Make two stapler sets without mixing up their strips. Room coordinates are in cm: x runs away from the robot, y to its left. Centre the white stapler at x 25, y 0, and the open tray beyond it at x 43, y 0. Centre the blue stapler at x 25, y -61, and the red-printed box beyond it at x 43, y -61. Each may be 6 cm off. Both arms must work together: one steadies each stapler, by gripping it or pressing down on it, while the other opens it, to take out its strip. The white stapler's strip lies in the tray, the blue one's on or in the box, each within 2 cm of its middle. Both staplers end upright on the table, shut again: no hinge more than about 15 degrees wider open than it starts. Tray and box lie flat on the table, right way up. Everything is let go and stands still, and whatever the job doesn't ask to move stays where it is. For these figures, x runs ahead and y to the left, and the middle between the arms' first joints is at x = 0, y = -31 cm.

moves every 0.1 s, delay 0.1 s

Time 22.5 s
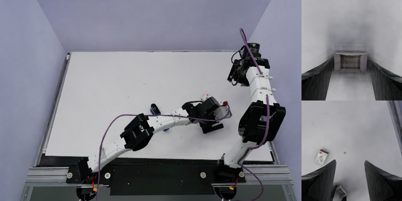C560 R605696390523585548590499457054 L575732346569571512517500401063

L498503500500499501484
L497503500500499501484
L498503500500499501492
L498503500500500501492
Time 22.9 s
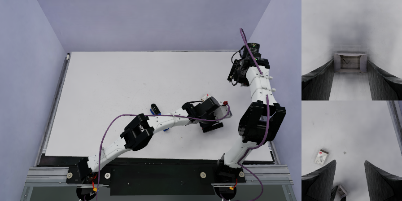C560 R605696390523585548590499457054 L576732347569571512517500401054

L496491499500500501492
L494480499
L492463498
L490445497
L490436497
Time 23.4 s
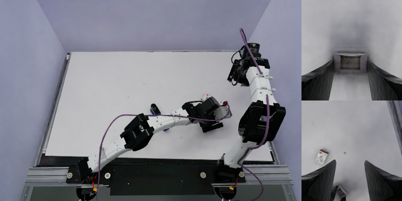C560 R605696390523585548590499457054 L575731346568572511517499401054

L494429499
L494444500
L493460499
L492491499
